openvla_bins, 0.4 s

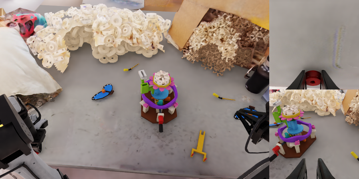R 359 80 608, -53 -51 67, 84 -39 37, 15. L -403 247 747, 0 80 60, 100 -1 2, 21. Camera 752, 0 -62 -78

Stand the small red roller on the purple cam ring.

128 128 128 128 128 128 42 131 116 112 127 127 129 0
